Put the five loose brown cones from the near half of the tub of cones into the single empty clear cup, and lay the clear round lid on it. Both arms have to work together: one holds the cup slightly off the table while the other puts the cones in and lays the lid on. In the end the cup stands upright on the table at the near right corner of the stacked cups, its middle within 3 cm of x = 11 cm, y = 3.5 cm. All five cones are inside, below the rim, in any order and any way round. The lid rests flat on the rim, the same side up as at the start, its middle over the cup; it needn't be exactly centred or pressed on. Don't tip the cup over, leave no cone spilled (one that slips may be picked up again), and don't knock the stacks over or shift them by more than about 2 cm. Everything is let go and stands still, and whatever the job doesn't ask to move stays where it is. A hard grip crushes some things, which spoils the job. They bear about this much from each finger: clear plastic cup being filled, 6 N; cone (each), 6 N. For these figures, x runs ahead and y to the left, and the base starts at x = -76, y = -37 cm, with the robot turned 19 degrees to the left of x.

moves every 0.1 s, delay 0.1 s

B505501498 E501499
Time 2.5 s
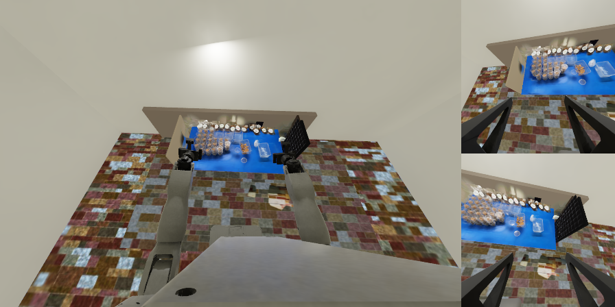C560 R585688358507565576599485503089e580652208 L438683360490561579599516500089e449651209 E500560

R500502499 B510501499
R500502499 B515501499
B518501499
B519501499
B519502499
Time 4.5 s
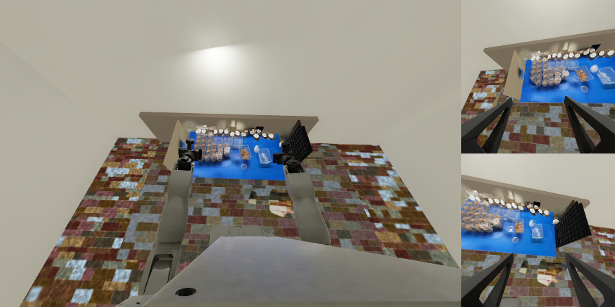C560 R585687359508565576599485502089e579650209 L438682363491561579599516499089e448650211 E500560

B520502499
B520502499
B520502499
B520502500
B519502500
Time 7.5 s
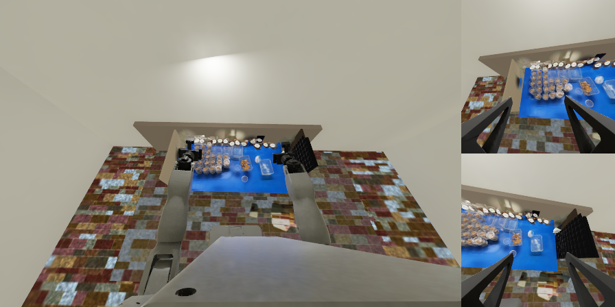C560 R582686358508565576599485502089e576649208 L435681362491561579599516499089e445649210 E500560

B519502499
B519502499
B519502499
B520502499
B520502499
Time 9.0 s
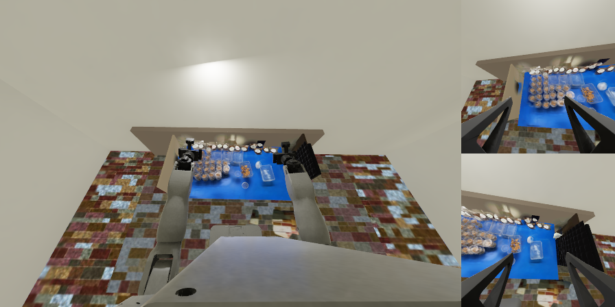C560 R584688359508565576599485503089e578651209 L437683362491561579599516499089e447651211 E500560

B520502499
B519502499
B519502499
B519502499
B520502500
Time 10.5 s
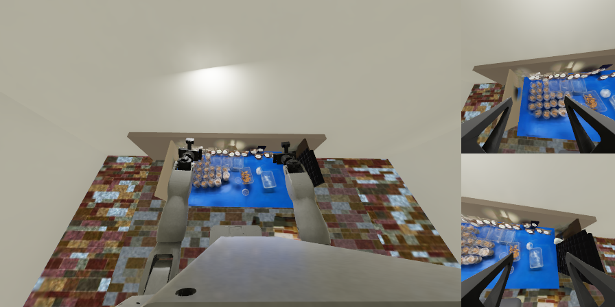C560 R584685364507565576599485504089e580649214 L438680366490561579599516500089e449648214 E500560

B520502499
B519502499
B519502499
B519502499
B519502499
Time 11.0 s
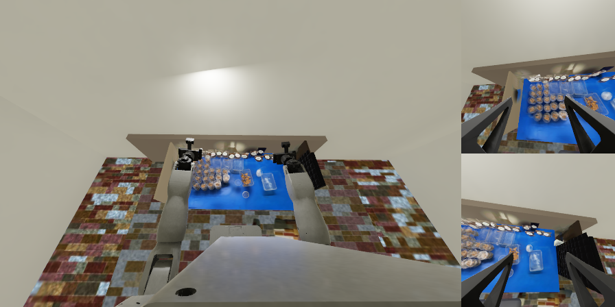C559 R583684361508565576599485503089e577647211 L436679364491561579599516499089e446647212 E500560

B520503499
B520503499
B520503500
B520502500
B519502499
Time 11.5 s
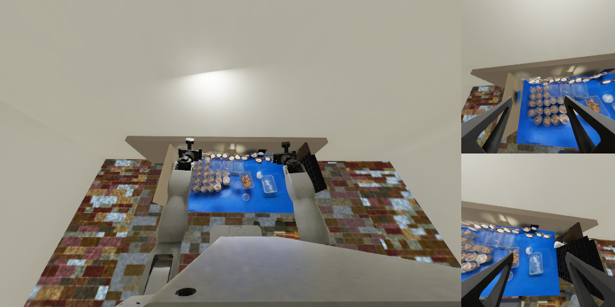C560 R584687360508565576599485502089e577650210 L437682364491561579599516498089e446650212 E500560

B519502499
B519502499
B520502499
B520502499
B520502499
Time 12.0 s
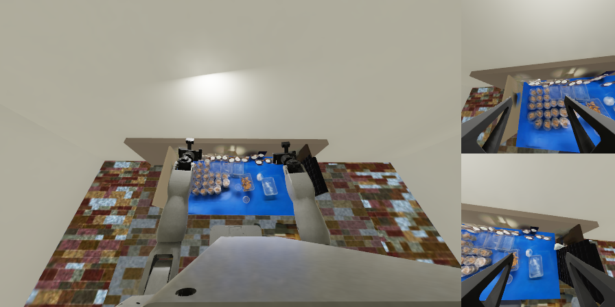C560 R585688357509565576599485501089e577652207 L438683362492561579599516497089e446651211 E500560

B520502500
B519502500
B519502499
B514502499
B510502500
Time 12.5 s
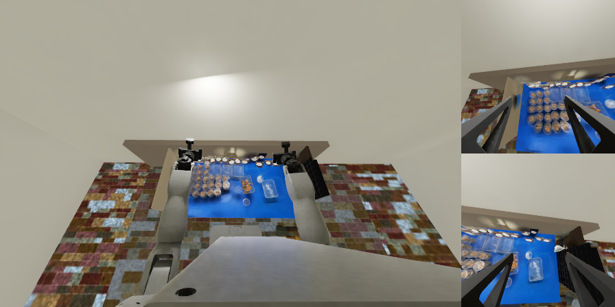C560 R583689359508565576599485503089e578652209 L436684362491561579599516499089e447652210 E500560

B505502500
hold
hold
hold
R500507500e500507500 L500507500e500507500
R500514500e500514500 L500514500e500514500
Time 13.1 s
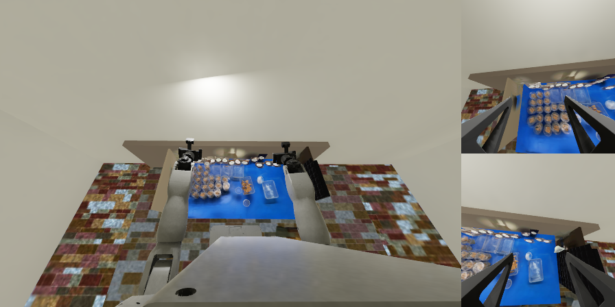C559 R579685362509565576599485501089e572649212 L433680367492561579599516498089e441649215 E500560

R500520500e500520500 L500520500e500520500
R500522500e500522500 L500522500e500522500
R500522500e500522500 L500523500e500522500
R500522500e500522500 L500522500e500522500
R500522500e500522500 L500522500e500522500
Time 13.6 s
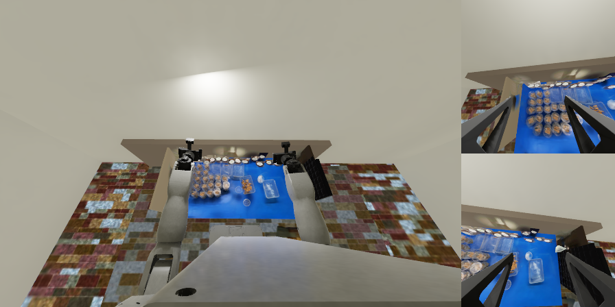C560 R587689360508565576599485503089e581652210 L440684363491561579599516499089e451652211 E500560

R500522500e500523500 L500522500e500523500
R500523500e500523500 L500523500e500523500
R500523500e500523500 L500523500e500523500
R500523500e500522500 L500523500e500522500
R500523500e500522500 L500523500e500522500
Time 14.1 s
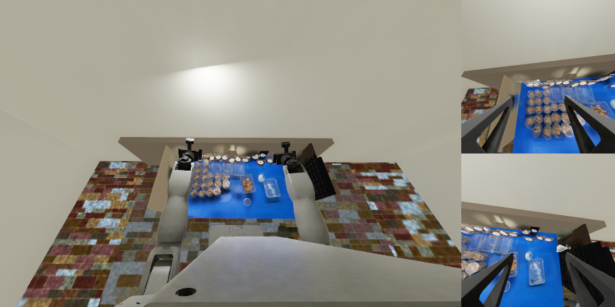C560 R584691359508565576599485502089e578654209 L437685362491561579599516499089e447654211 E500560

R500522500e500522500 L500522500e500522500
R500522500e500523500 L500522500e500523500
R500522500e500523500 L500522500e500523500
R500523500e500523500 L500523500e500523500
R500523500e500522500 L500523500e500522500
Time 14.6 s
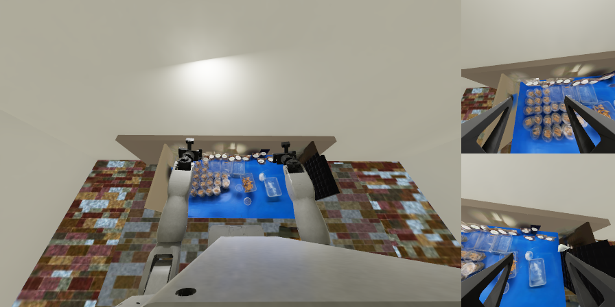C560 R582687360508565576599485502089e576650210 L435682364491561579599516499089e445650213 E500560

R500523500e500522500 L500523500e500522500
R500522500e500522500 L500522500e500522500
R500522500e500522500 L499522500e500522500
R500523500e500523500 L499522500e500523500
R500523500e500523500 L500523500e500523500
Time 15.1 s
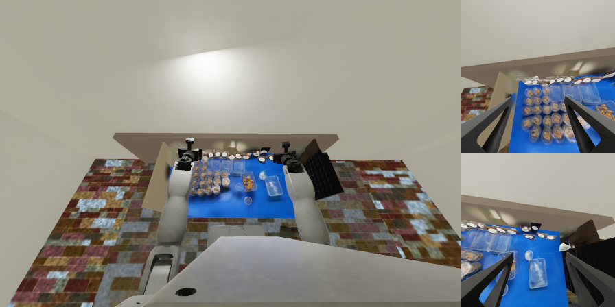C560 R586686358508565576599485502089e580649208 L439681362491561579599516499089e449649210 E500560

R500522500e500523500 L501523499e500523499
R500522500e500522500 L501523500e500522500
R500523500e500522500 L500523500e500522500
R500523500e500522500 L499522500e500522500
R500522500e500522500 L500523500e500522500
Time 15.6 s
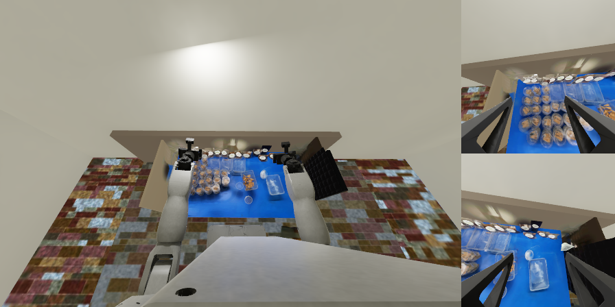C560 R585688356508565576599485503089e580651206 L438682359491561579599516499089e449651207 E500560

R500522500e500523500 L500523500e500523500
R500522500e500523500 L500523500e500523500
R500523500e500523500 L500523499e500523500
R500523500e500522500 L500522500e500522500
R500523500e500522500 L500522500e500522500
